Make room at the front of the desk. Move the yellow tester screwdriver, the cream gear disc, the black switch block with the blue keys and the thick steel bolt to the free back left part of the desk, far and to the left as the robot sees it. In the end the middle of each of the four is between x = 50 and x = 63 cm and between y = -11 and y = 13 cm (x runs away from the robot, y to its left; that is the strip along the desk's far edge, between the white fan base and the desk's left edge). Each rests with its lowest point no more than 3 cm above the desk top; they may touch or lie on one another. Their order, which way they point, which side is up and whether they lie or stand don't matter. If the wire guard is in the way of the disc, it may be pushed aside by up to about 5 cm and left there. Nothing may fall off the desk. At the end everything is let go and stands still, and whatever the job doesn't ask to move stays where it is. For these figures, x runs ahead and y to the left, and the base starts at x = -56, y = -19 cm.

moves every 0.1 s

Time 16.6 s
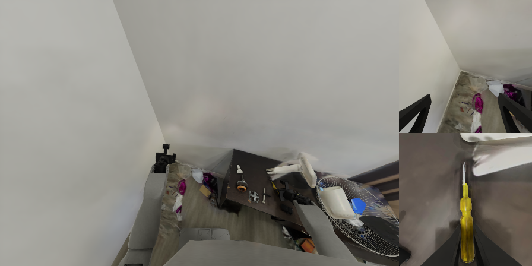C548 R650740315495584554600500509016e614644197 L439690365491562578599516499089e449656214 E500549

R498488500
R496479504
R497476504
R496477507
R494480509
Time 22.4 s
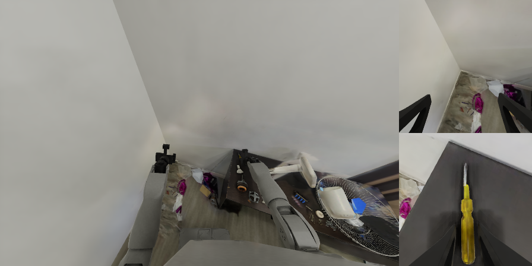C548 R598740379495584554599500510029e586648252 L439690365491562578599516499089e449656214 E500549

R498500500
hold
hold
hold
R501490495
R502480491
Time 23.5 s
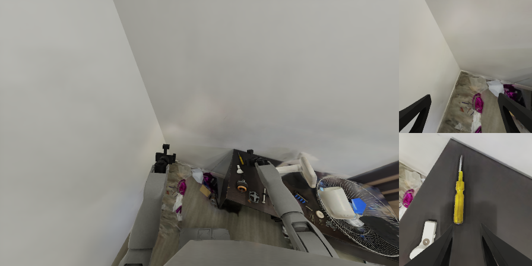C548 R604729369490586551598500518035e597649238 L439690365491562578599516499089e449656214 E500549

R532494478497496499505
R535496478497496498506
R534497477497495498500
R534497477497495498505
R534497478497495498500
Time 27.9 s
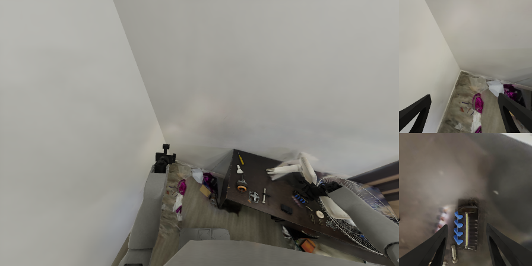C548 R687729308486598516577500564050e648620219 L439690365491562578599516499089e449656214 E500549

R503516497500501498500
R500524497
R495529498
R495523501
R496515504
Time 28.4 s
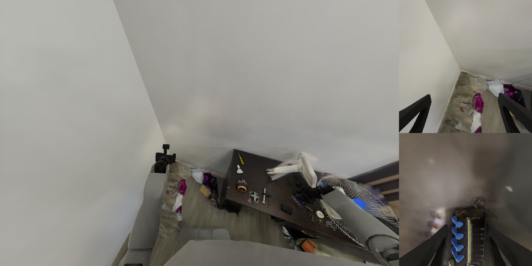C548 R687740306488598516578500563050e643625224 L439690365491562578599516499089e449656214 E500549

R498507504501500501460
R501501503501500500460
R501499501500500500463
R501499500500500500463
R501500500500500500463
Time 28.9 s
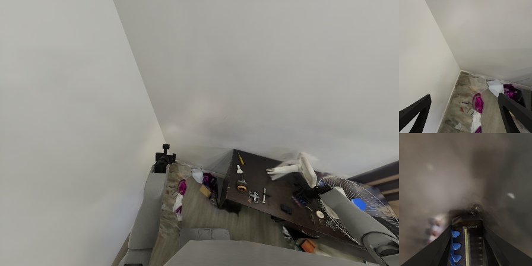C548 R686742307487598517577499563037e642625225 L439690365491562578599516499089e449656214 E500549

R501493499
R500487500
R499479502
R498475503
R495476506
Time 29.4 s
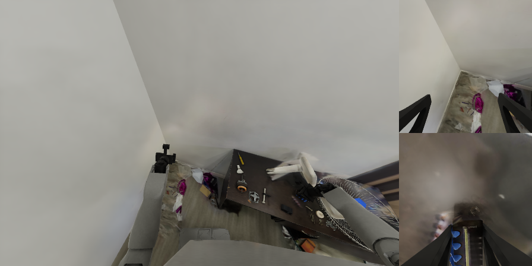C548 R685734308487598517577499563037e645622221 L439690365491562578599516499089e449656214 E500549

R493480507
R495489504
R497496502
hold
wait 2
R492496506500502500490
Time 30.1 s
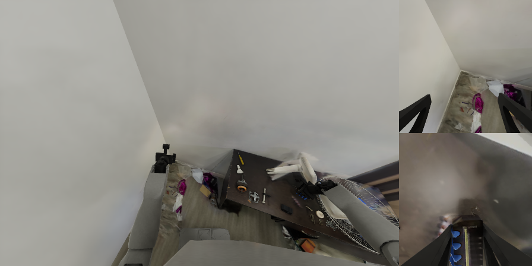C548 R683730310488598517577499563037e647621219 L439690365491562578599516499089e449656214 E500549

R484492514500504500490
R476489523502505501490
R474488527503505502490
R471489528502505502490
R470491527502505502490
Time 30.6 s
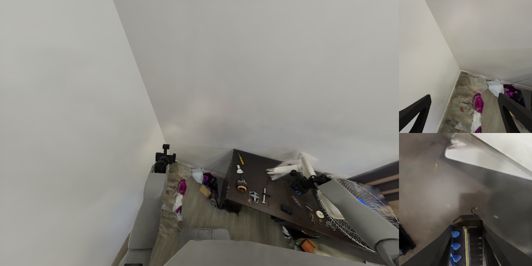C548 R673725320488598519583499556037e645622219 L439690365491562578599516499089e449656214 E500549

R470491528503505502490
R471492528502506502490
R471494528502506501490
R470494530503506501490
R468495529503505502490
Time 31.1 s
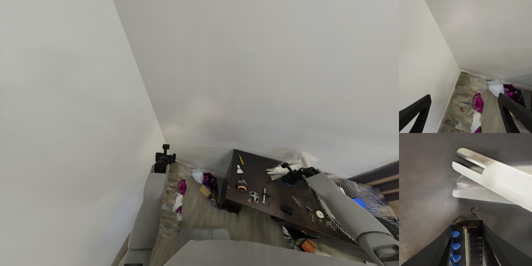C548 R660722332490597523589499547037e640628223 L439690365491562578599516499089e449656214 E500549

R469496528502505502490
R470497529502506502490
R469497530503506502490
R468499530503505502490
R468501528502506502490
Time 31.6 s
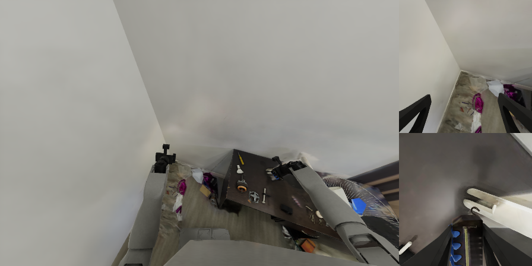C548 R647722345490596527593499537037e631634230 L439690365491562578599516499089e449656214 E500549

R469501529502506502490
R469502528502506502490
R470502528502506501490
R469501528503506501490
R468501528503506502490
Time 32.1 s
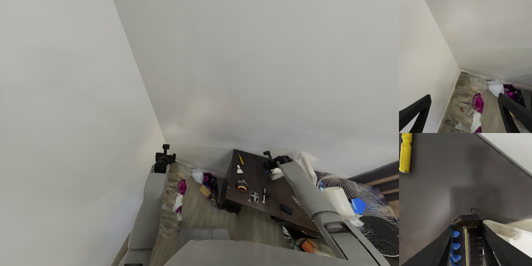C548 R634723358493595531596499527037e619640239 L439690365491562578599516499089e449656214 E500549

R469502528502506502490
R469503528502506502490
R469501529502505502490
R469503528502505501490
R470506528502506501490
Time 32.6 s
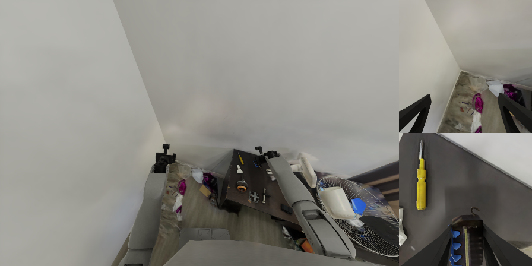C548 R621725371495594535599499516037e606643249 L439690365491562578599516499089e449656214 E500549

R471512525502505502490
R473515521502503502490
R482511515
R490511510501501501490
R496512507
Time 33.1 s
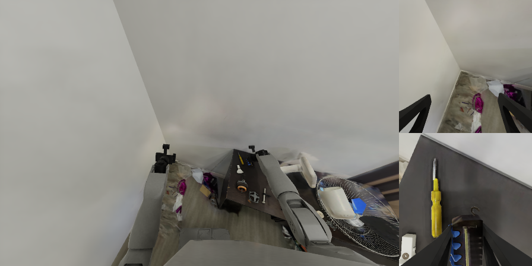C548 R612732378495593537599501512037e595643258 L439690365491562578599516499089e449656214 E500549

R498512506
R496510505
R494507506500501500490
R495503505
R495502504
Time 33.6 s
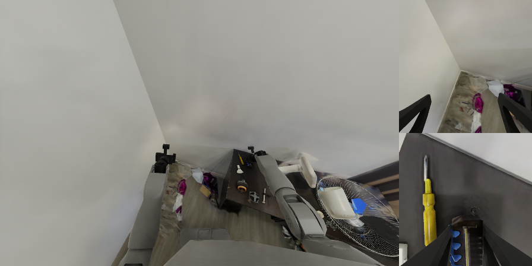C548 R612737379496593536599501510037e593642262 L439690365491562578599516499089e449656214 E500549

R497504503
R498506503
R497506503
R497503504
R497500504501499500516
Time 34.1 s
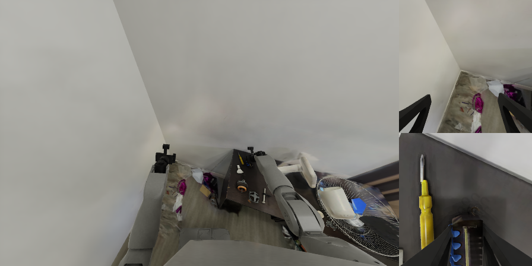C548 R612739379496593537600501510037e592641265 L439690365491562578599516499089e449656214 E500549

R497500502501499500516
R498500501500500500515
R498500501
R497500501
R498500501
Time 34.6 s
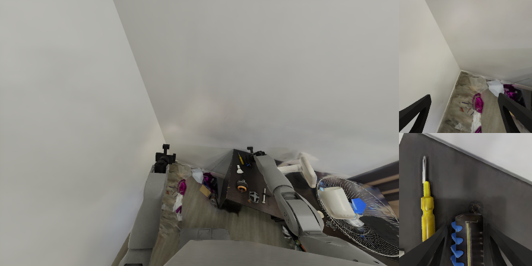C548 R611739380496593537599501510052e592641264 L439690365491562578599516499089e449656214 E500549

hold
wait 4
R502489496
R503479491
R510477482502502500500
R522482471503505499500
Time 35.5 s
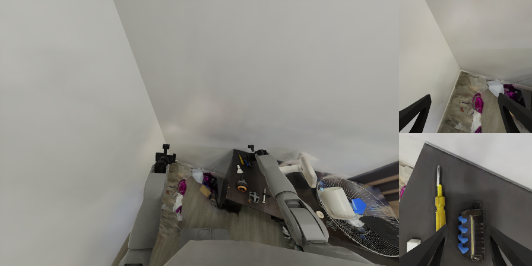C548 R611730378496592540600501509052e594644256 L438690365491562578599516499089e449656214 E500549

R528491464502507499500
R524498462501507500500
R521500465502506500500
R520498468503506500500
R522499469503507500500
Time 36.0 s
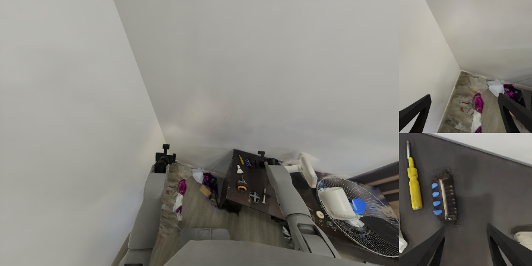C548 R625727362502590543600500496052e597650237 L439690365491562578599516499089e449656214 E500549

R522499469503507500500
R519500469503507500500
R517500469503506500500
R517501469503506500500
R519500469503507499500
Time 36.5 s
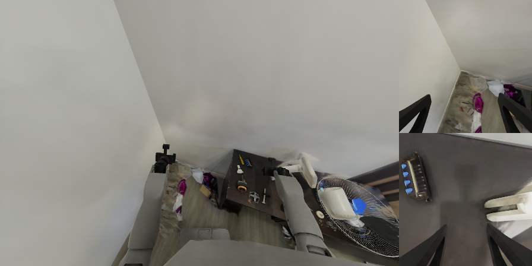C548 R637726347509587548599499483052e596652222 L439690365491562578599516499089e449656214 E500549

R520500470503507499500
R518500470503507500500e500501471
R518501470503507500500e501500472
R522500469503506499500
R524499469503507499500
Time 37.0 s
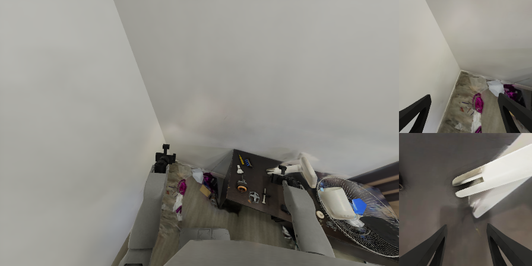C548 R648726333516584551596499471052e595653210 L439690365491562578599516499089e449656214 E500549

R521500470503507499500
R517502471503507499500
R518502470503507499500
R518502470503507499500
R520501469503507499500
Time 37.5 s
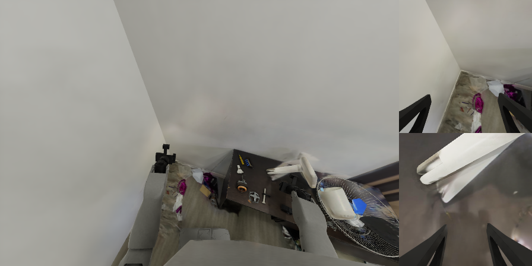C548 R659726319525581553591499459052e592652200 L439690365491562578599516499089e449656214 E500549

R521501470503507499500
R520501471503507499500
R520501471503507499500
R520502471503507499500e498497482
R520502470503507498500e498497483
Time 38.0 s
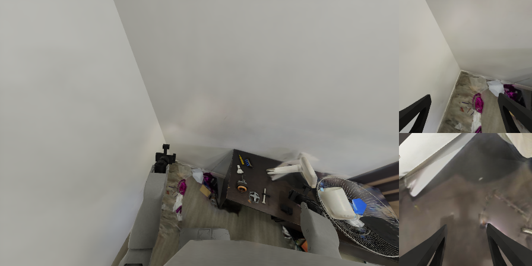C548 R670726305534577554585500447052e590652192 L439690365491562578599516499089e449656214 E500549

R522501469503506498500
R522501469503507498500
R521502470502507498500
R519503471502507498500
R519504473502507499500
